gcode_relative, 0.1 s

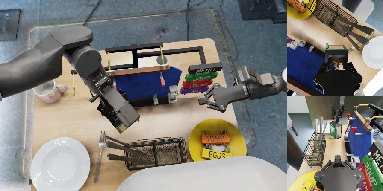R 316 -165 217, -1 95 -32, 100 1 1, 0. L 315 89 229, -22 -20 -95, -53 85 -6, 32. Camera 96 43 912, 36 -5 -93, -13 -99 0

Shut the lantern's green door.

T2 G91 G1 X1.9 Y14.6 Z-2.7 A0.4 B0.0 C-3.8 S0.0
